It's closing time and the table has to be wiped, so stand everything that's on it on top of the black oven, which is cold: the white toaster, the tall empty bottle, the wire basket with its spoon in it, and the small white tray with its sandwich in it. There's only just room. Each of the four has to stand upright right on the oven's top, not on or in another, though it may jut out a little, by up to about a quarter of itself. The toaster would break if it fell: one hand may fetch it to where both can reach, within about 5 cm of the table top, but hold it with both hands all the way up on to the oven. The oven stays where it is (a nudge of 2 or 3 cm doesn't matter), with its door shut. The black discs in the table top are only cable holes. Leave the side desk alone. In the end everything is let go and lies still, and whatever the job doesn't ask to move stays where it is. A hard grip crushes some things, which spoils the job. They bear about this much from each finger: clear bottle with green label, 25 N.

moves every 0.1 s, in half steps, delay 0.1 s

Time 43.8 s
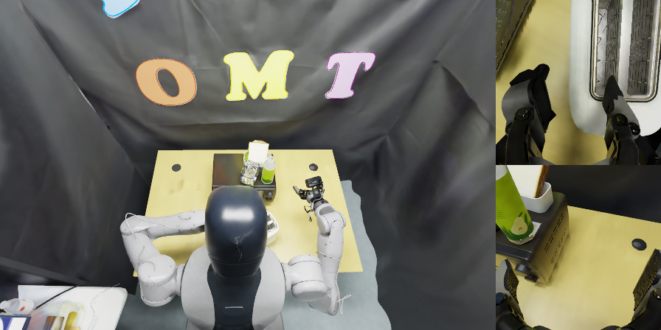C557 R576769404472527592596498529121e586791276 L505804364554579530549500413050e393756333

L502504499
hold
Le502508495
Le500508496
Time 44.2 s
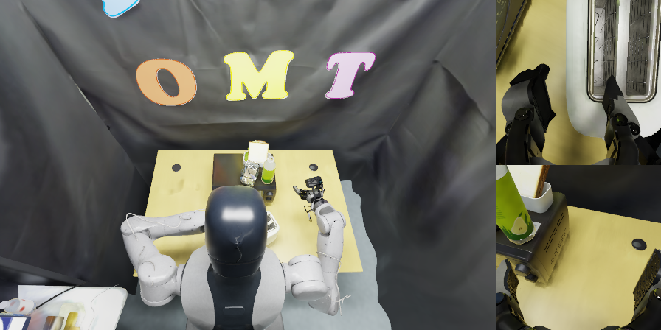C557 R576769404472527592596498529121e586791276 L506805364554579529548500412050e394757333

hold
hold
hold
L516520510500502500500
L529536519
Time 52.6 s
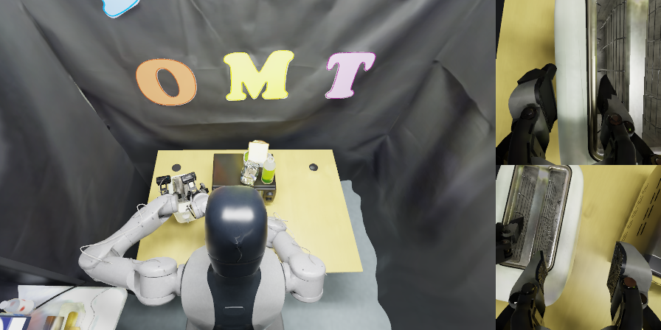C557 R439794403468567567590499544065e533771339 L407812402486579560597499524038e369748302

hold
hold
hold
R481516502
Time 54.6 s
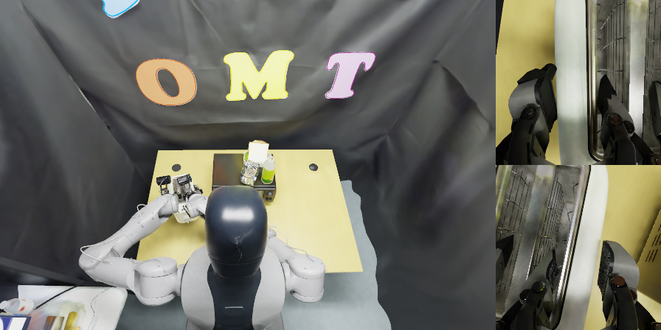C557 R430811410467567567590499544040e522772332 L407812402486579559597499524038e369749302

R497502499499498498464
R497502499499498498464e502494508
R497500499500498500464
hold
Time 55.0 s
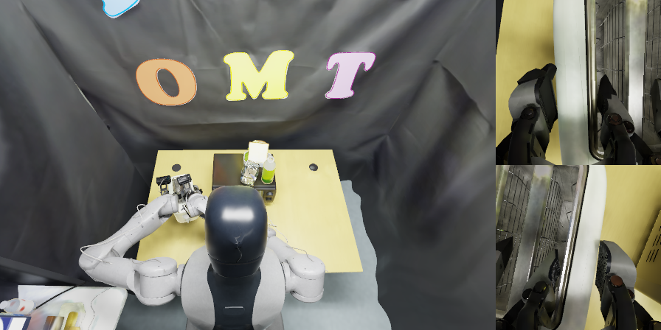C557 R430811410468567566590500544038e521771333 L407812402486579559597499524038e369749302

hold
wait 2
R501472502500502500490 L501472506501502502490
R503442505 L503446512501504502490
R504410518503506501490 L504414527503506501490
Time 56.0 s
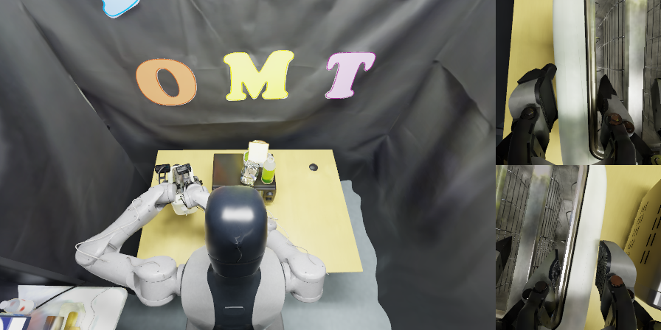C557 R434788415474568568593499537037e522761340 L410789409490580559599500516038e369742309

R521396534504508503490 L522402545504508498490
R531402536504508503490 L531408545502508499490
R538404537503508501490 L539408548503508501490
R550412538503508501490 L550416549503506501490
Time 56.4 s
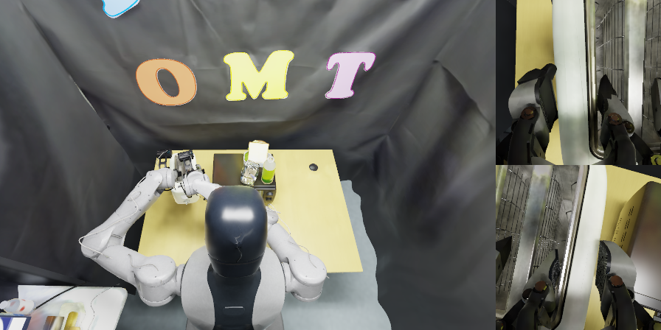C557 R439772421477568570595499532037e523753346 L415773417494580560599500510038e373740317

R557416539501508502490 L558422547502506499490
R560436533501506502490 L562444541502506499490
R560452529501506502490 L562458537502506499490
R553466523 L556472529e532464543
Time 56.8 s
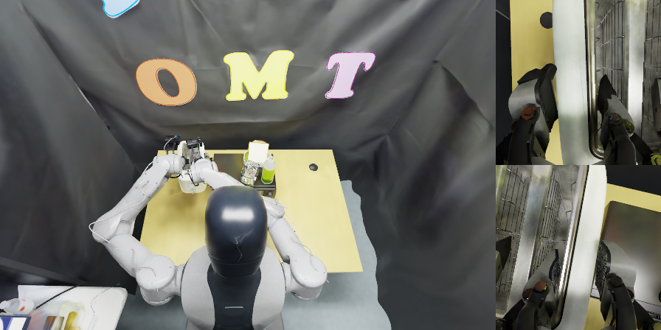C557 R452758429481568571596498527037e529746351 L428759426497579561600500505038e381735331

R557474521498504501490 L558480528499504498490e531460541
R563480521 L564486527
R561486520498504501490 L563492525498504501490
R561496517 L564500522
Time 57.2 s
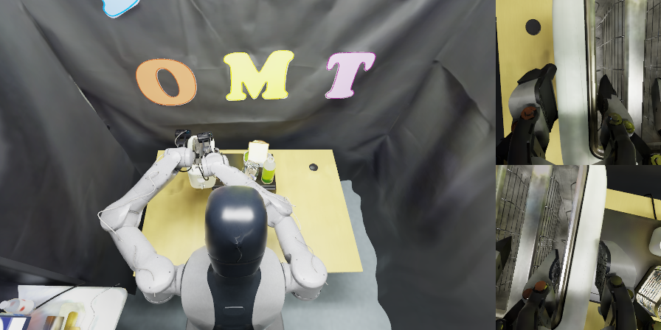C557 R464755434484568571597498524037e538746354 L440756431499580560600499502038e389730339

R563504516498504501490e556502511 L566508522497504499490
R562508514e554502510 L565514520e541482529
R555512513 L558518519e534484524
R545516510500502500490 L547520515500502500490
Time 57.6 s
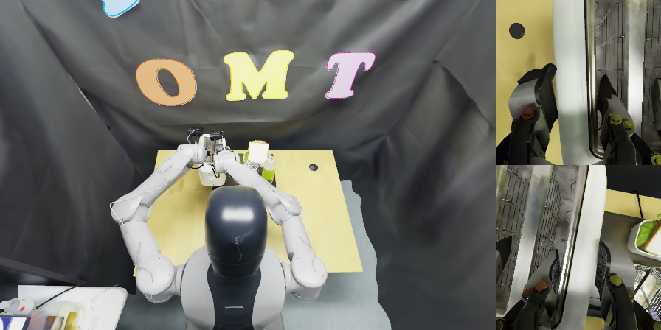C557 R476757437485569571597498522037e546747355 L452758434501580559600498501038e396729344

R537520507 L538526510
R529518504 L531522509
R519512502 L520516506
R509512500499502503490 L512516503
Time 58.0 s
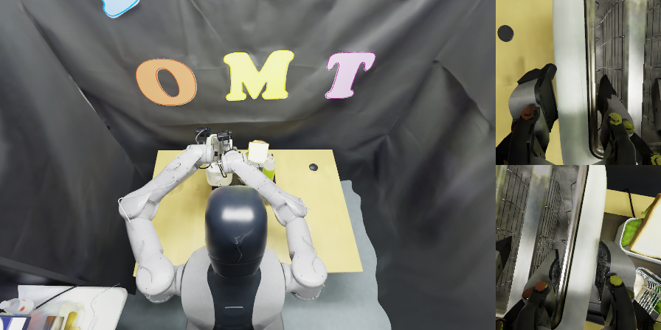C557 R483760439486569571598497521037e552750355 L459762436502581559600498500038e401729347

R504514500e513500500 L508518503e503494501
R504516498e516498501 L508520503e501494502
R504510498 L505514502
R504508498 L506512504
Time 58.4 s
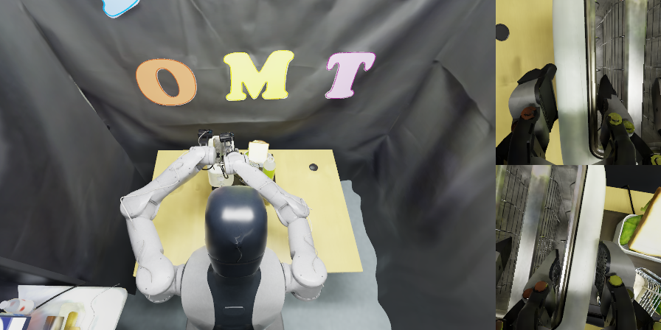C557 R485763439487569571598498520036e554751355 L461765437502581559600498500038e402729348

R502512499 L505516502500502500490
R501514497 L505518502
R499508498 L503512501
R498506496 L502508499
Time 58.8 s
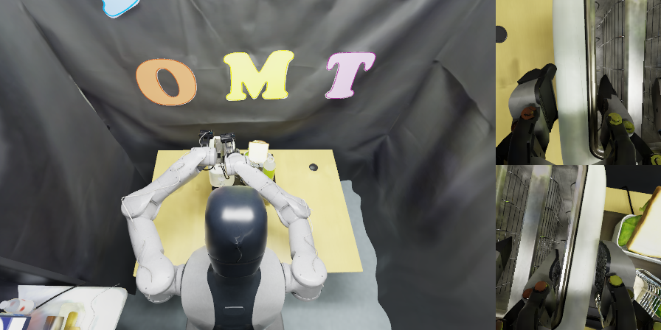C557 R486765439487569572598498520037e555752354 L462766437503580560600497499038e402730348

R498506496 L502508499
R498506496 L502508499
R498506496 L502508499
R498506496 L502508499
R498506496 L502508499
R498506496 L502508499
R498506496 L502508499
R498506496 L502508499
R498506496 L502508499
R498506496 L502508499
R498506496 L502508499
R502506495497500499519 L499508498498500501514
R505506496497500499519 L497508499498500501508
R504504498498500501516 L497508499498500501506
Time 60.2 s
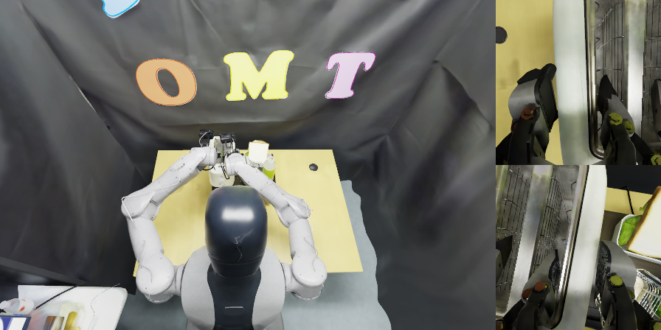C557 R486765439487569571598497521051e556752354 L461766438503580560600498499046e402730348

R505500502 L501510493
R504482494 L501490484
R505464487 L499470476
R506450484503500501508 L497458470501500502506
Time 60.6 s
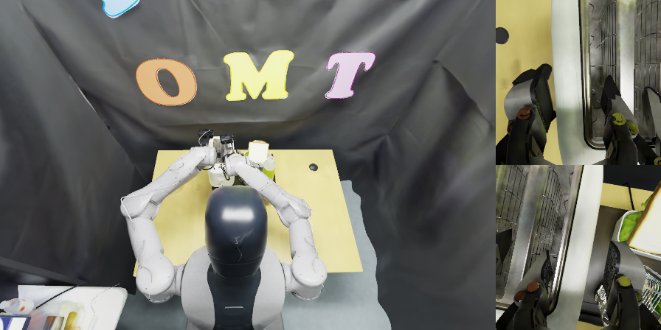C557 R486764437486570570598498521054e557752354 L461764437503580560600498499046e401729348

R507448481505500502508 L493456468504500500506
R513446476513496505505 L486452458515500499505
R517444472520490506500e557496495 L478444450527500500500
R524446466526488508500e570508489 L477444442533500500500
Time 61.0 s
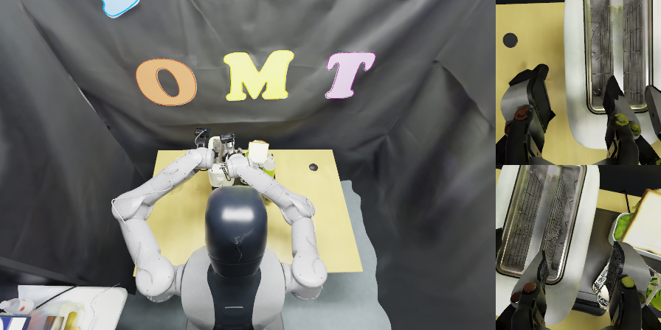C557 R487754432483565574597498525061e561749355 L459752431502573568600498499051e395727344

R530446466528488508500 L476450441533500500500
R528450462528486511500 L485470445524502495500
R528452462526486512500 L487478455521502497500
R521470474518490509500 L491496473510500497500
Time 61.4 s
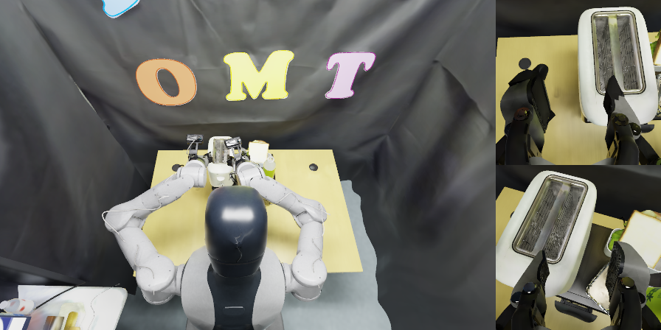C557 R491742424469546583593497536061e574753351 L454738421502551586600498498052e388737337

R514484487510496506500 L500514487
R509490491506498504500 L502516495
R507488492506498504500 L502514495
R510488493505498506500 L502514495
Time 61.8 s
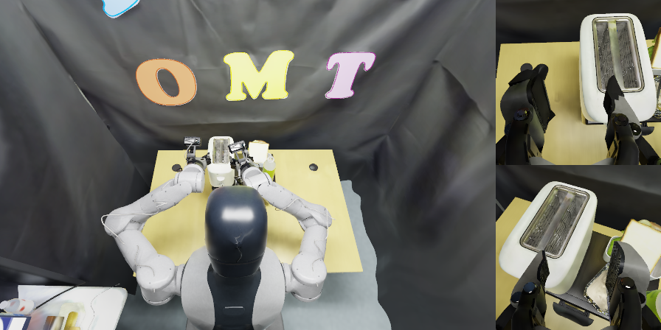C557 R493739421465539585592497539061e579757348 L454738420503550586600497498052e387740336

R508490494504498505500 L502514495
R506496499 L503510496
R503498501 L501508497
R504498503 L502504499
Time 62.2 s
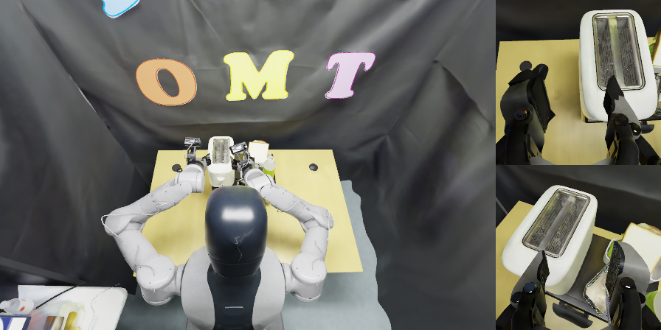C557 R493738420463537585591497541061e580758347 L454739419503552585600497498052e387740336

R504498503
R504498503
hold
hold
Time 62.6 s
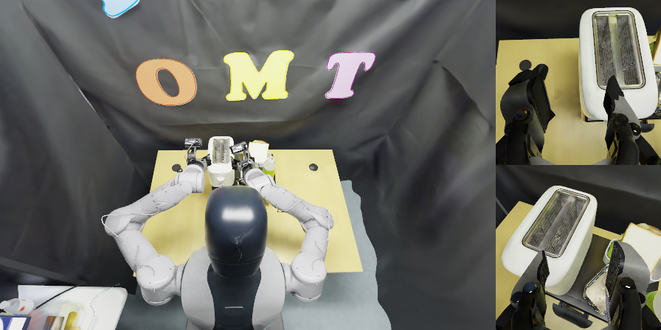C557 R494738420463537585591498540061e580758347 L454739419503552585600497498052e387740336

hold
hold
hold
hold
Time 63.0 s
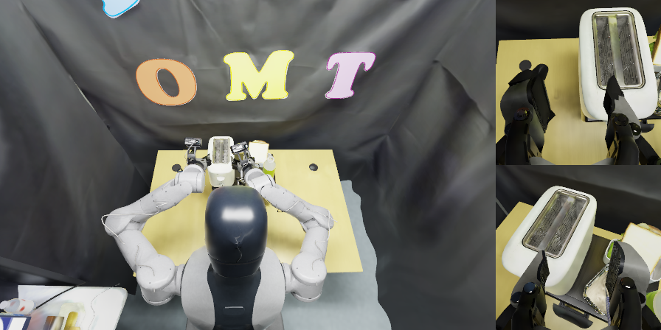C557 R494738420463537585592498540061e581758347 L454739419503552585600497498052e387740336

hold
hold
hold
hold
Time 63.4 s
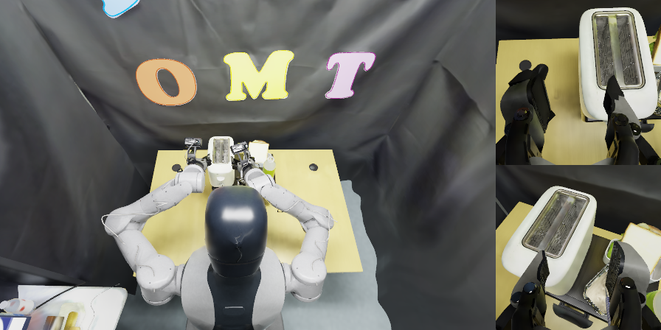C557 R494738420463537585592498540061e581758347 L454739419503552585600497498052e387740336

hold
hold
hold
hold
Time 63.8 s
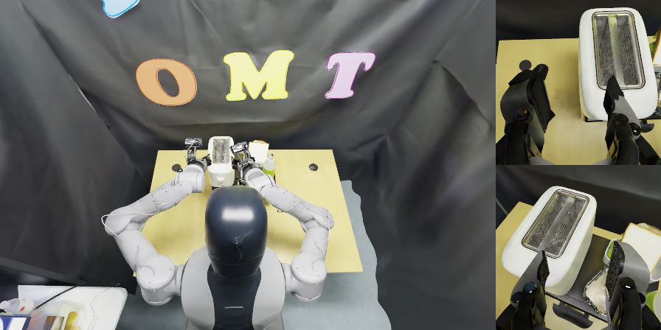C557 R494738420463537585592498540061e581758347 L454739419503552585600497498052e387740336

done
